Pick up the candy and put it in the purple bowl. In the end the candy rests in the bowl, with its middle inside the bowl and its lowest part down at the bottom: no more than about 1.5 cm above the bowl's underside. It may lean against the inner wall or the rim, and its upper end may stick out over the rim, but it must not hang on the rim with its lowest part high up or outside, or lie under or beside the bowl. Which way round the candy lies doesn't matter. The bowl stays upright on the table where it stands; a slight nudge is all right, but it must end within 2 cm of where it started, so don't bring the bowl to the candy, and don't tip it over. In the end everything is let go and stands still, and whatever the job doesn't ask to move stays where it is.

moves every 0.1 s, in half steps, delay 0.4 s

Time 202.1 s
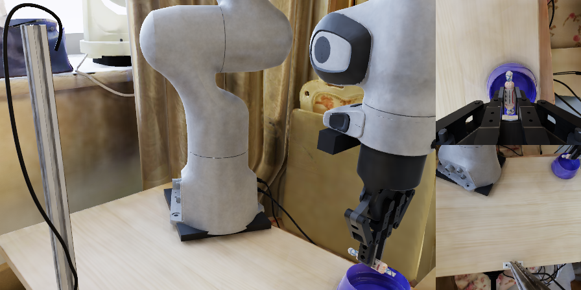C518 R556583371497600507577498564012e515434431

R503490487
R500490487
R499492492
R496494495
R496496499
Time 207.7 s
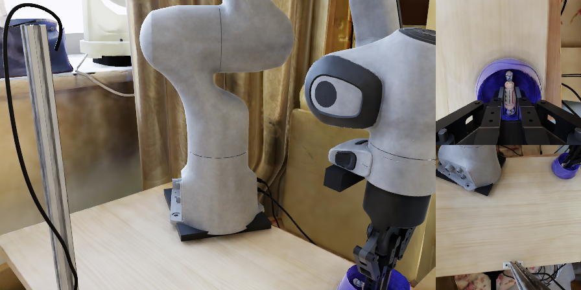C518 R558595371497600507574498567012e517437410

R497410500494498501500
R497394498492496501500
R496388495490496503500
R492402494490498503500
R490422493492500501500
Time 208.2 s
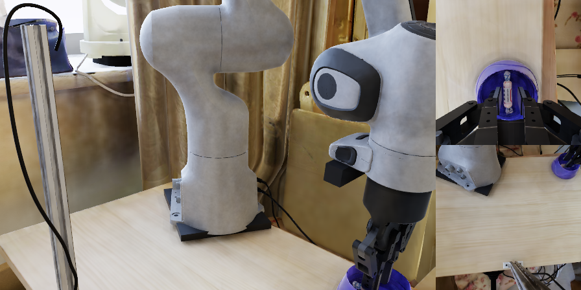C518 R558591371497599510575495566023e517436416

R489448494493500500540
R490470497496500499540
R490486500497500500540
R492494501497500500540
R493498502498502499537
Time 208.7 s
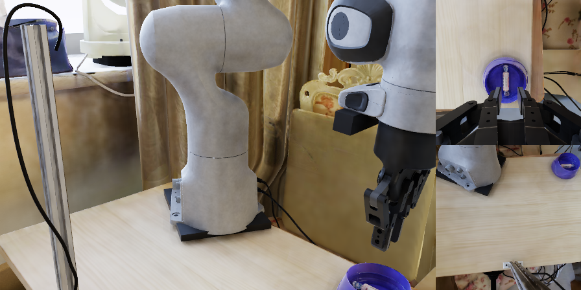C518 R559575371496600508574498567024e513434439

R493498502498502499525
R492498501497500500513
R492498501
R492498501
R492498501
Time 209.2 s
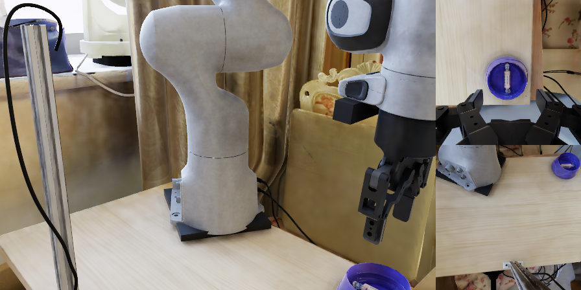C518 R559572370496600507574498567072e512435443

R493498500
R494498498
hold
hold
hold
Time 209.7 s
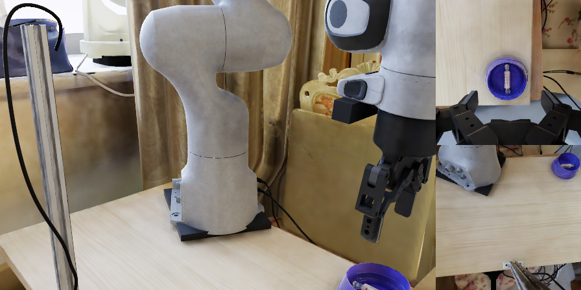C518 R558572371496600507574498567085e512435443

hold
hold
hold
hold
hold
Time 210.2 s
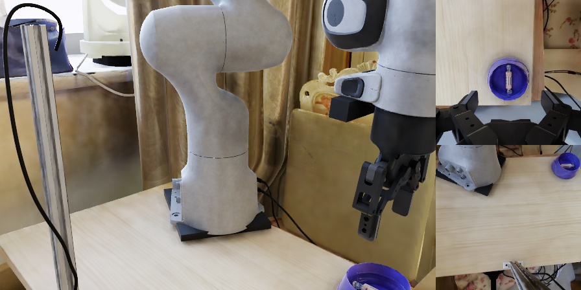C518 R558572371496600506574499567085e511435445

hold
hold
hold
hold
hold
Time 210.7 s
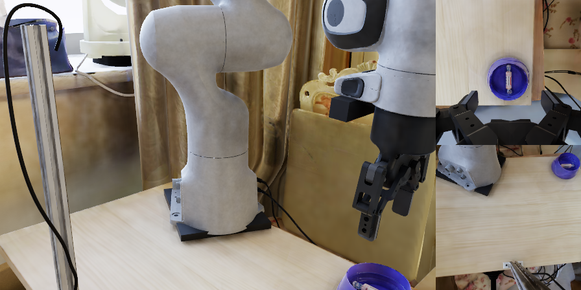C518 R558572371496600506574499567085e511435445

hold
hold
hold
hold
hold
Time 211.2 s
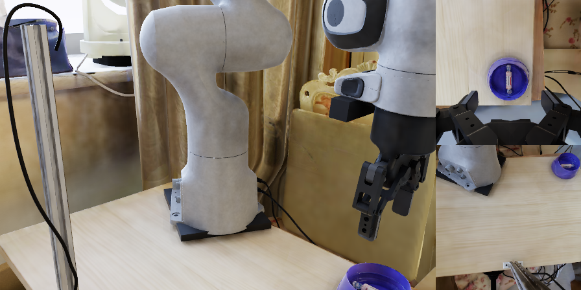C518 R558572371496600506574499567085e511435445

done
